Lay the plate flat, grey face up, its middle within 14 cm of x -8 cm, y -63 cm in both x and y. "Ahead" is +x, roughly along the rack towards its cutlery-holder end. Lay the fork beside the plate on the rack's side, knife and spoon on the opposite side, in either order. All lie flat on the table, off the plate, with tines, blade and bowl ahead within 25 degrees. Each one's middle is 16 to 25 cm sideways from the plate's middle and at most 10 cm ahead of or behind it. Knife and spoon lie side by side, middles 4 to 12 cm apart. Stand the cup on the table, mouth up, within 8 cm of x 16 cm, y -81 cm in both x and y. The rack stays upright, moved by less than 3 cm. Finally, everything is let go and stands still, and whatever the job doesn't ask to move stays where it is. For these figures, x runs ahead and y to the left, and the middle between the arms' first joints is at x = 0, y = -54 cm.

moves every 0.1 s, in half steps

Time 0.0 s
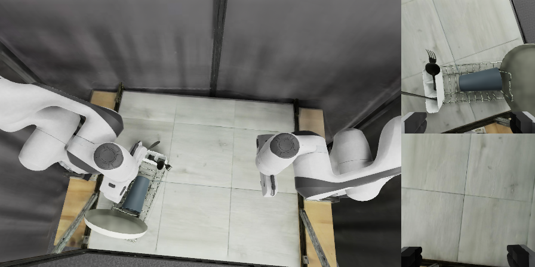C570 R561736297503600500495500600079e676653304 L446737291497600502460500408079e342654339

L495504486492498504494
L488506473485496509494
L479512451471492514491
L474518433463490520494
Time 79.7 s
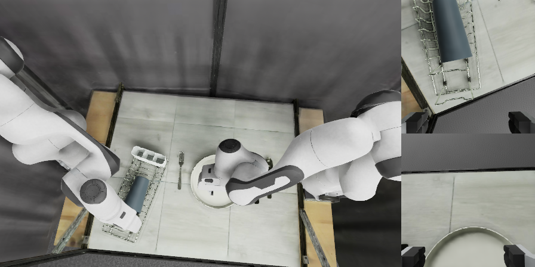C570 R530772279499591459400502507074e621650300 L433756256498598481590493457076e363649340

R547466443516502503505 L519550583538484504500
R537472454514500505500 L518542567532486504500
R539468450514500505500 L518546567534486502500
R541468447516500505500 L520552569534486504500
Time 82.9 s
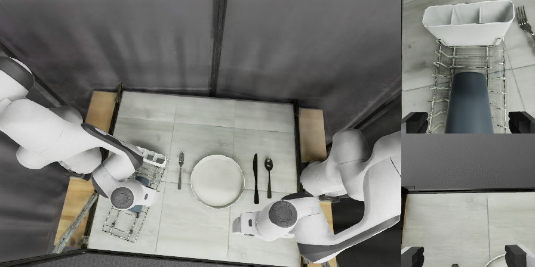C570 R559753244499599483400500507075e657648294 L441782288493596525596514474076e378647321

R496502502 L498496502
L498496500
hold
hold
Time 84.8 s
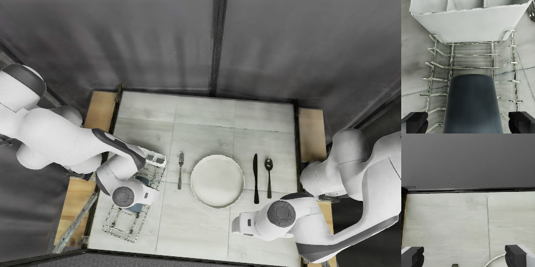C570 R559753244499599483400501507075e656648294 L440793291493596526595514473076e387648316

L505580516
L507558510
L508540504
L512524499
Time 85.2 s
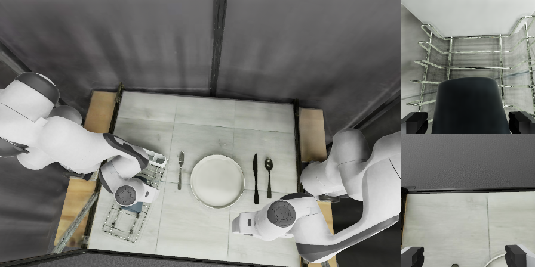C570 R559753244499599483400501507075e656648294 L438800293492596527595515473076e395651312

L516514497
L516510497
L516510497
L512510499498498498460
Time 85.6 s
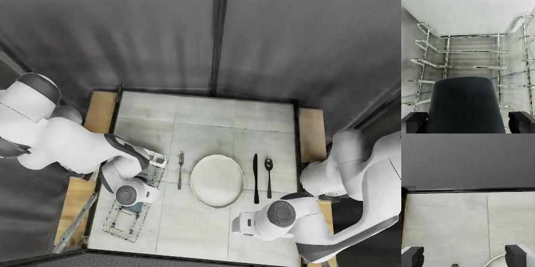C570 R559753244499599483400501507075e656648294 L439800292493596526595514474076e396651312

L508510500498500500460
L502504500498500500460
L502504500498500500460
L502504500500500500460
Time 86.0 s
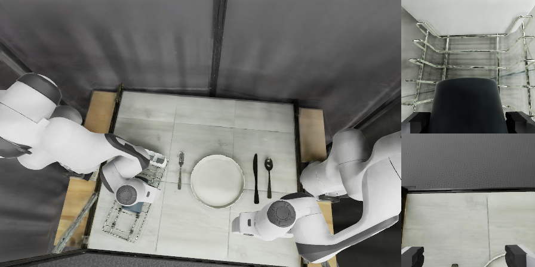C570 R559753244499599483400501507075e656648294 L440800292493596526595514474071e395651312

L502482504
L502458506
L508422508
L515386511
L531366510
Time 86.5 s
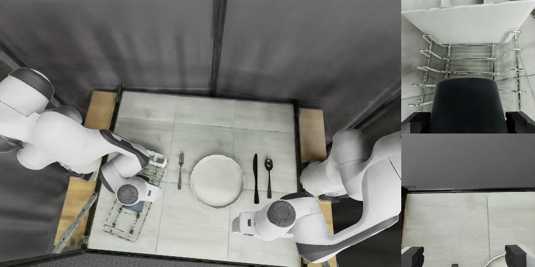C570 R559753244499599483400501507075e656648294 L442795293493596527596514475071e392650314

L541360508
L538380506
L530406504496504504490
L512442501496504506490
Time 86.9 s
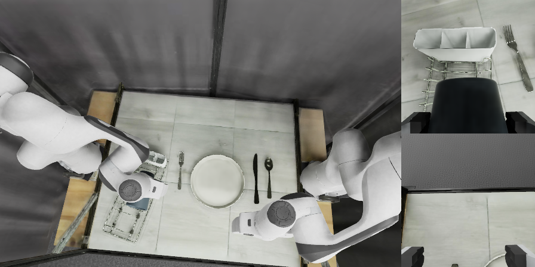C570 R559753244499599483400501507075e656648294 L450777294496596526596511475071e378647323

L498470500496502506490
L490486499496502508490
L486492499498502508490
L486492499498502508490
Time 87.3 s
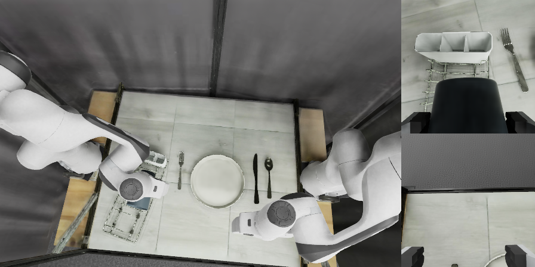C570 R559753244499599483400500507075e656648294 L451775294495596526596512475071e376647324

L488492499498502508490
L490490499498502506490
L494490496
L496492496
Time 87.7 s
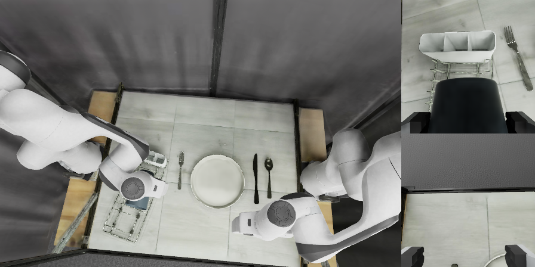C570 R559753244499599483400500507075e656648294 L450775294492596526595515474071e376647324

L496494496
L498498498
hold
hold
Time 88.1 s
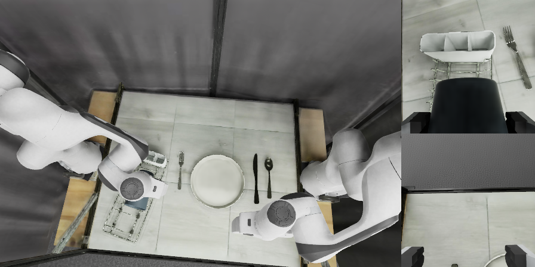C570 R559753244499599483400500507075e656648294 L450774294492596526595515474071e375647325

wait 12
L529502508494492498490
L555504519488484499490
L582504527482478497490
L602504532478476497490
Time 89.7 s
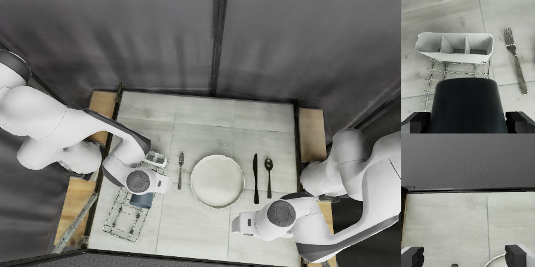C570 R559753244499599483400500507075e656648294 L455774297491598519597513481071e378647325

L610506533478474499490
L590508523484482499490
L590510523486482499490
L593510520484482499490
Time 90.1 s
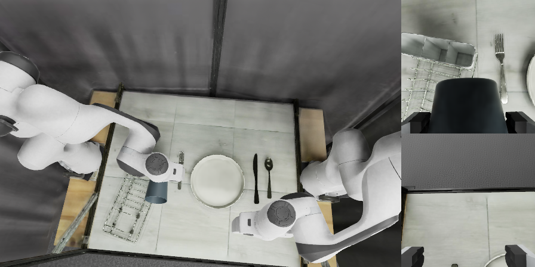C570 R559753244499599483400500507075e656648294 L465774301489599510599511491071e384647323

L604510524482478499490
L590508523486484499490
L594510526484484497490
L596512528482482495490
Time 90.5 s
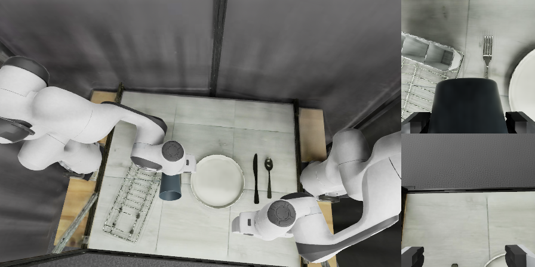C570 R559753244499599483400500507075e656648294 L478775304489599498599511502071e392649321

L604512532480478495490
L586512527486484495490
L590514529486484495490
L594514528482482493490
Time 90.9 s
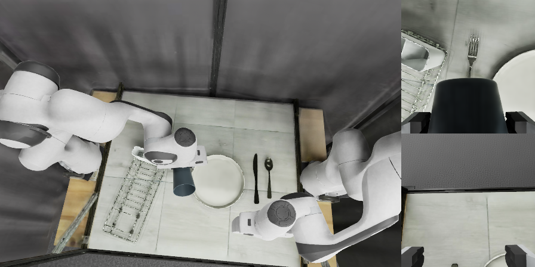C570 R559753244499599483400500507075e656648294 L487775308491599488599510511071e399651319

L602514532479480491490
L609516540477478489490
L611518541475478489490
L604520538477480489490
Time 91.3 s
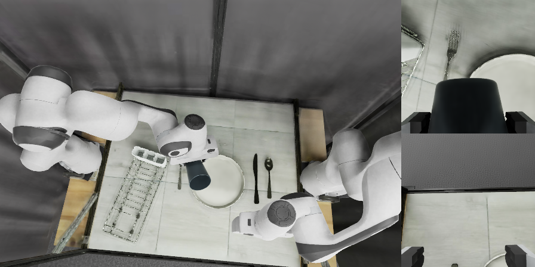C570 R559753244499599483400500507075e656648294 L502776314500597474597507524071e408655318

L604522536475480487490
L604522534473480486490
L594520528473482488490
L594522532473482486490
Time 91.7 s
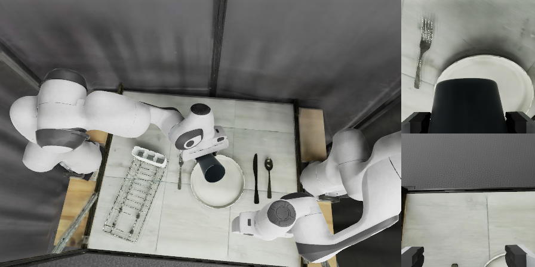C570 R559753244499599483400500507075e656648294 L514779320510592463594504535070e417660319

L596522534471480482490
L584520527475484483490
L586522531473484480490
L590524535471482478490
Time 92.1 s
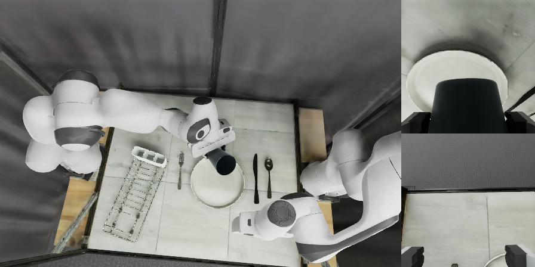C570 R559753244499599483400500507075e656648294 L525781325523585453589501545070e424665322

L578520527475486479490
L582522533473486478490
L588522535470484476490
L576518527475486479490
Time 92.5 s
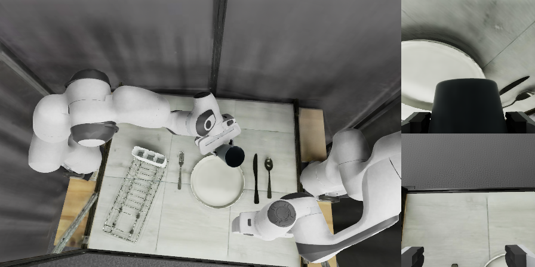C570 R559753244499599483400500507075e656648294 L534784330537576446584498554070e430671327

L582520533475484477490
L588522537470482476490
L576518529475486477490
L582522535474484475490
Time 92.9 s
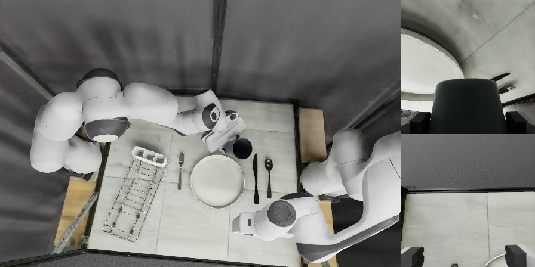C570 R559753244499599483400500507075e656648294 L544786335549564441578497563070e435678332

L589522539472482474490
L578518531477486477490
L582520535474484475490
L589522541470480474490
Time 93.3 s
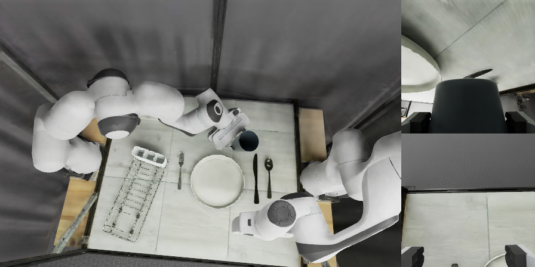C570 R559753244499599483400500507075e656648294 L553789340561551440571498570070e440685337

L576516533474484475490
L574532534477486477490
L568540530479486479490
L564540526481488479490
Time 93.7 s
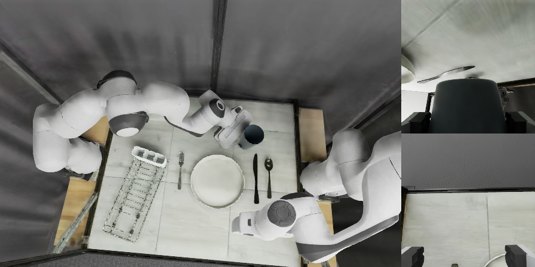C570 R559753244499599483400500507075e656648294 L561793344570539440565500576070e444694342

L549544519487492483490
L539542514491496487490
L529538510493498490490
L525530509496498492490
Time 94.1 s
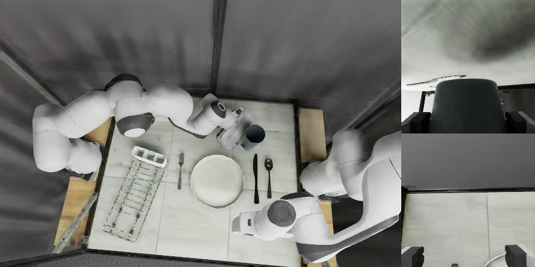C570 R559753244499599483400500507075e656648294 L564799346573534441563501578070e447702344

L520522507496498492490
L518518507496498492490
L516516507498500492490
L514516505498500492490
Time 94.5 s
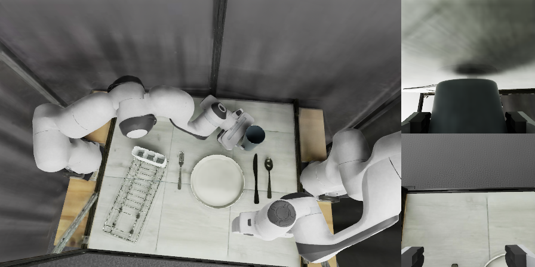C570 R559753244499599483400500507075e656648294 L566803346573534441562501578070e448705344

L514518505498500492490
L512512505498500492490
L512506505498500494490
L512502505498500494490
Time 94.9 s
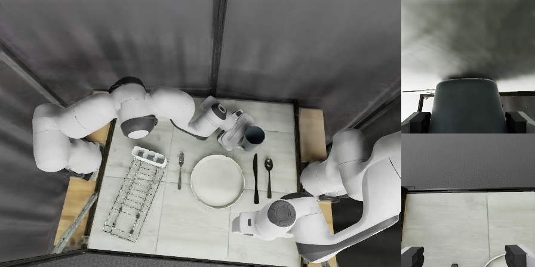C570 R559753244499599483400500507075e656648294 L566805346573533441562501578070e448707344

L510500505498500494490
L510500505498500494514
L510500505498500494508
L508500506498500494508
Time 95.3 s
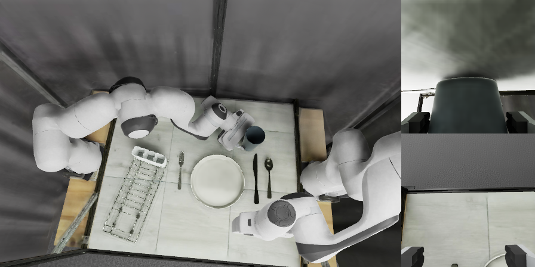C570 R559753244499599483400500507075e656648294 L567804346574532441562501578074e448708345

L506500504498500496505
hold
hold
hold
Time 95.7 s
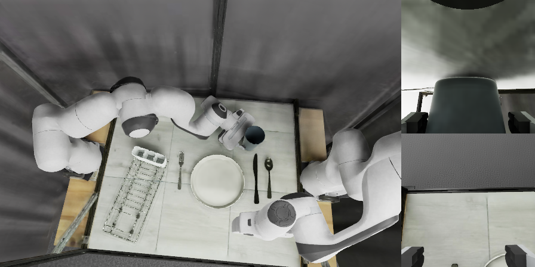C570 R559753244499599483400500507075e656648294 L567805347574530440562500578076e448709346

hold
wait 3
L481496513
L466494526
L446486537
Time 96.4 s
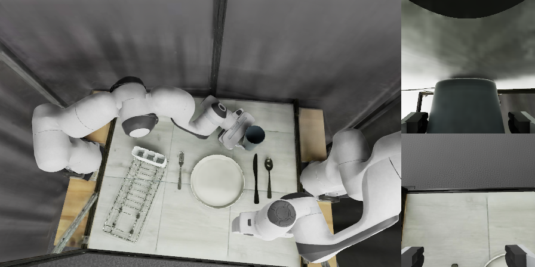C570 R559753244499599483400500507075e656648294 L567805348575530441562500578076e448709347

L429476546
L420444539
L416416529
L413386515
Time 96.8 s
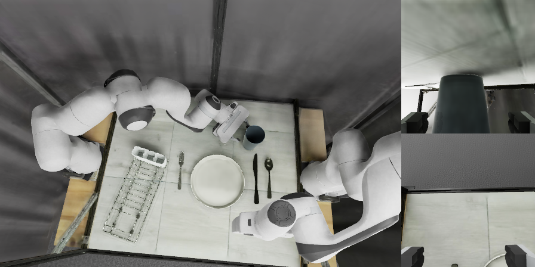C570 R559753244499599483400500507075e656648294 L560800356576528441561500579076e445702350

L410366503502502506500
L408362496502504506500
L405364494502504506500
L411386493500504508500
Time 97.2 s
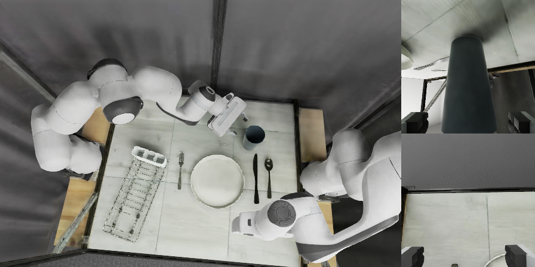C570 R559753244499599483400500507075e656648294 L553781357577528442561497579076e437686349

L417408493501504510500
L433442492499504510500
L447470491499502510500
L459488490496502508500
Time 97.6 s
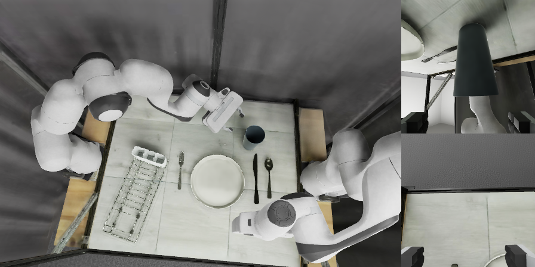C570 R559753244499599483400500507075e656648294 L548772357576529442561497579076e432677347

L467498492496502508500
L472500494496502508500
L474496496498502508500
L478494497498502506500
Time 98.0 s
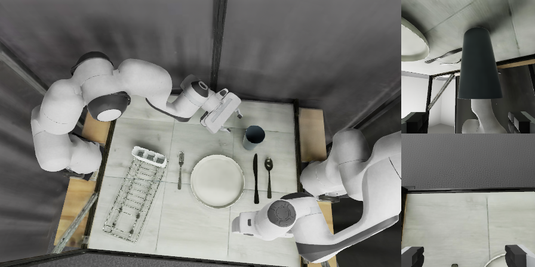C570 R559753244499599483400500507075e656648294 L545773356575530441562499579076e431676347

L484490499
L492492498
L496496498
hold
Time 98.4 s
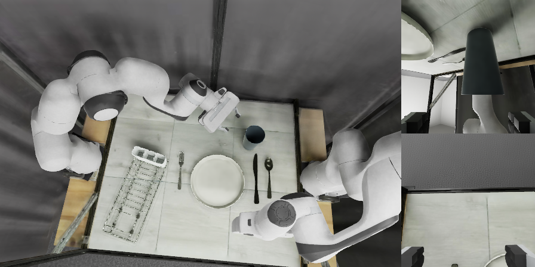C570 R559753244499599483400500507075e656648294 L544771356575530441562500579076e429674346

L502504498
L504506500
L506504500
L506504500
L506504502
L504504502
L504504502
L504504502
L504504502
L504504502
L506502502
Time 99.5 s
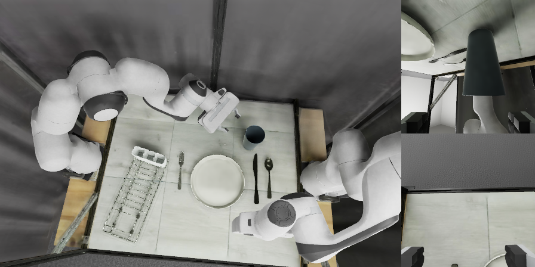C570 R559753244499599483400500507075e656648294 L543772356575531441562501578076e429674346

L506502502
L506500502
L504500502
hold
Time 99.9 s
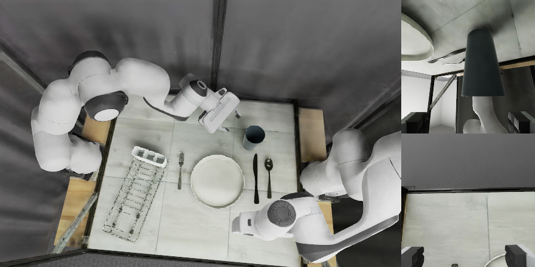C570 R559753244499599483400500507075e656648294 L544772356575531441562500578076e430675346

hold
hold
hold
hold
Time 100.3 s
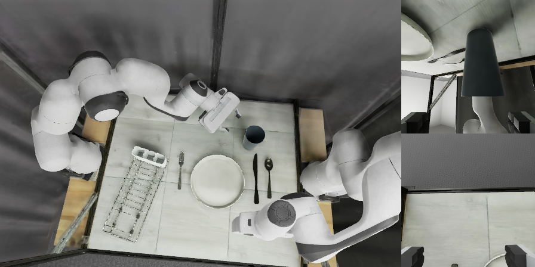C570 R559753244499599483400500507075e656648294 L544772356575530441562500578076e430675346

hold
hold
hold
hold
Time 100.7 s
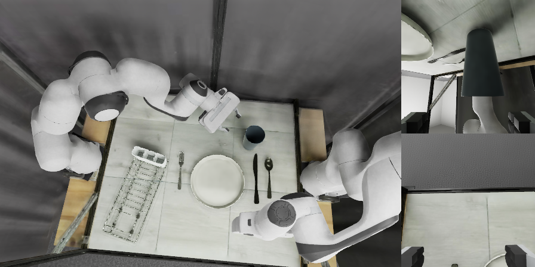C570 R559753244499599483400500507075e656648294 L544772356575530441562500578076e430675346

hold
hold
hold
hold
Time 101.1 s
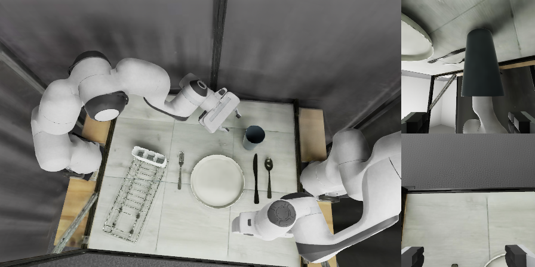C570 R559753244499599483400500507075e656648294 L544772356575530441562500578076e430675346

done
